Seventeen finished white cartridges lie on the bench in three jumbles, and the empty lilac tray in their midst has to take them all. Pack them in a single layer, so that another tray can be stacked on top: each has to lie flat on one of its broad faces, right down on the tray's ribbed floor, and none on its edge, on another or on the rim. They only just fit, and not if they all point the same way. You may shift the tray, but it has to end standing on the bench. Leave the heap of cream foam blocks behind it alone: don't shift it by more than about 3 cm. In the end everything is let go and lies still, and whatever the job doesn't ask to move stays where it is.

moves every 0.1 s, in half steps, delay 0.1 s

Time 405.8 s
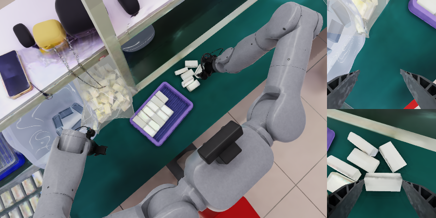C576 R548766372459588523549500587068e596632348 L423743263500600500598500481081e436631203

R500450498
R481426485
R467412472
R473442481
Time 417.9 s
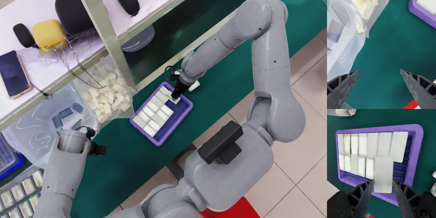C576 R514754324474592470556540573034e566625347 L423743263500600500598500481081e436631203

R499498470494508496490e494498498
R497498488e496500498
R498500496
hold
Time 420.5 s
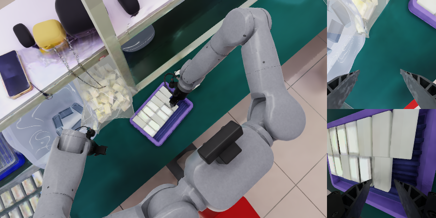C576 R513766322474591469559541569043e561635349 L423743263500600500598500481081e436631203

hold
hold
R490500506
R481500513
R478500499
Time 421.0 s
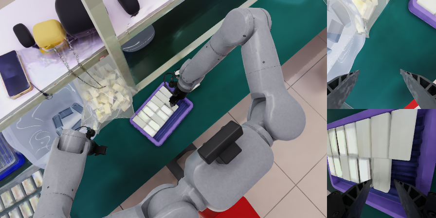C576 R511766323474591469560541569043e560636348 L423743263500600500598500481081e436631203

R481500485
R489500486
R498500492
R504482500500500500506
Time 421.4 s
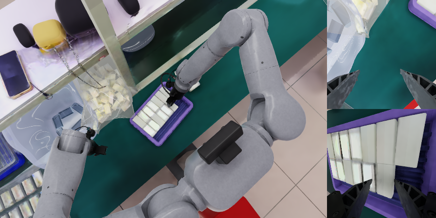C576 R509766322473591469559541569043e560634348 L423743263500600500598500481081e436631203

R508462506500500500506
R515426523500500500538
R520400539500500500535
R510432532500500502521
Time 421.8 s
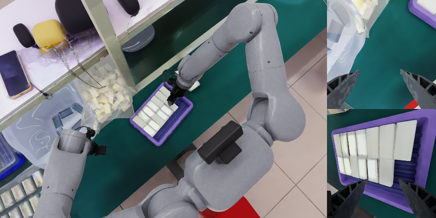C576 R512753325475591468560541569079e563628347 L423743263500600500598500481081e436631203

R499474514
hold
hold
hold
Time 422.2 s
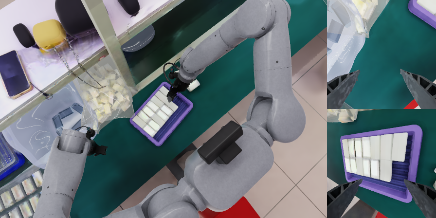C576 R513750327474591469560540569082e568623347 L423743263500600500598500481081e436631203

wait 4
R511506512506502498500e506500502
R538520542515508487500e518502503
R574530575527514477500e532504506
R599532593533518470500e540504506
R606526589531518471500e542506506
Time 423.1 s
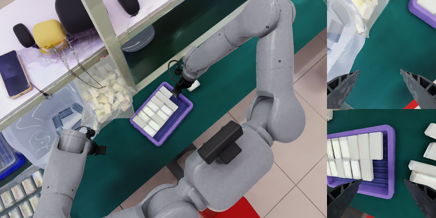C576 R526755341487598487569518570082e572623347 L423743263500600500598500481081e436631203

R596516572525516473500e538506504
R562508545515512483500e526504503
R523502517506506494500e512502501
R504500504
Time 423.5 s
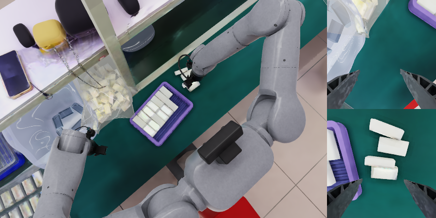C576 R540758351500600500576500565082e578624348 L423743263500600500598500481081e436631203

hold
hold
hold
R500512498
R500524498500504500500
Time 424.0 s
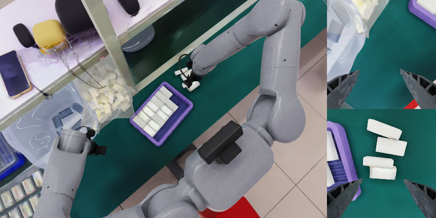C576 R540758351500600500576500565082e578625348 L423743263500600500598500481081e436631203

R500530502
R500530502500504500500
R500530500
R500530500502502500500
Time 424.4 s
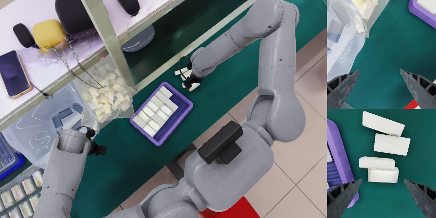C576 R540765351500600500578500562082e576630350 L423743263500600500598500481081e436631203

R500532500502502500500
R500526500
R500516502
R498508502
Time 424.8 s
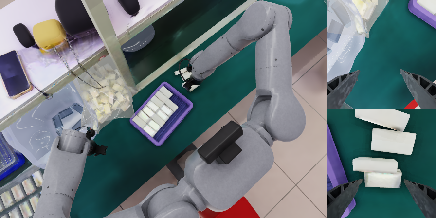C576 R541769350500600500579500561082e574633350 L423743263500600500598500481081e436631203

R496504504500502500476
R496502504500500500476
R496500502502500500487
R498500502502500500491
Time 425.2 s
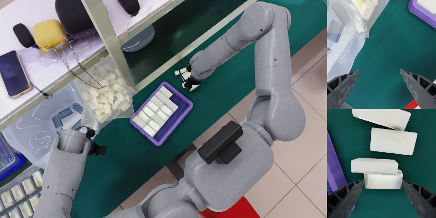C576 R541769351500600500579500561068e574634351 L423743263500600500598500481081e436631203

R498500502500500500491
R498500502500500500491
R500476502
R500450500
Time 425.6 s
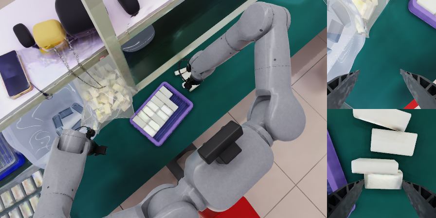C576 R540768351501600500579499561068e574632350 L423743263500600500598500481081e436631203

R485436489
R471436479
R465436474
R465436472
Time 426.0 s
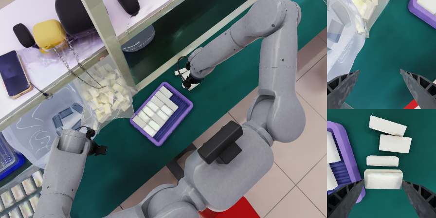C576 R536754346501600500580499560068e576624348 L423743263500600500598500481081e436631203

R477460483
R490484494e512496499
Re512504501
hold
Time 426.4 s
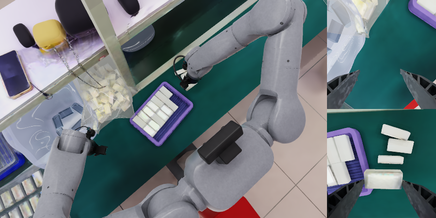C576 R534751345500600501579499561068e577621347 L423743263500600500598500481081e436631203

hold
hold
hold
R500500500500496502490e502500500
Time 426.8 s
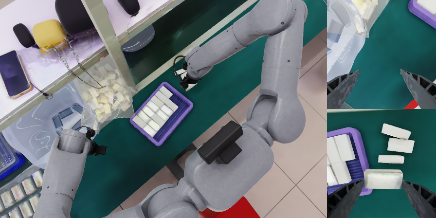C576 R534751345500600500579500561068e577621347 L423743263500600500598500481081e436631203

R496502502504490502490e496500500
R494502506506484500490e488498499
R488502507508472500490e480496497
R482502505510464502490e472494495
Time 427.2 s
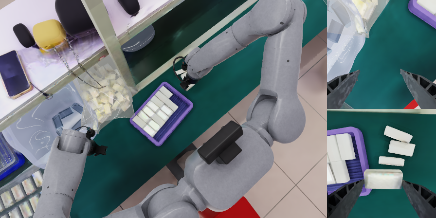C576 R533751346499600504571498570068e576621347 L423743263500600500598500481081e436631203

R478504503512456501490e468494494
R478504499514450499490e464494494
R476504493512446499490e460494492
R471504487512440499490e455494490
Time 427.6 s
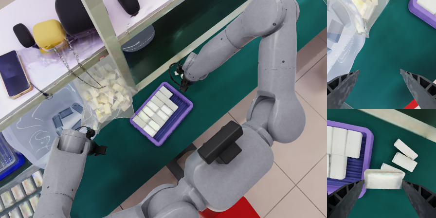C576 R526751347494599514538489592068e568619345 L423743263500600500598500481081e436631203

R473506485512438497490e453494488
R473508477510436498490e451496486
R475508473510434496490e453496484
R478508467508434496490e453496484
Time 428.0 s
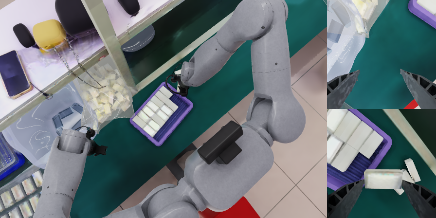C576 R521752343489598518498482598068e561619343 L423743263500600500598500481081e436631203

R482510463506436494490e455498482
R486510465506438494490e455500482
R490510464506442494490e459500482
R494510464506446492490e461500482
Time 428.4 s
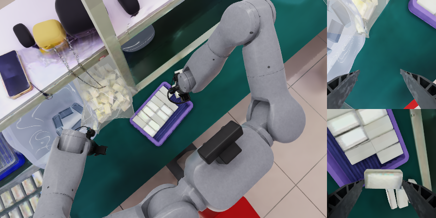C576 R517754337484597516455478586068e553618340 L423743263500600500598500481081e436631203

R496510466504452492490e465502484
R499510470504458494490e471502485
R501508476502466496490e477502487
R505506480502476496490e484500491
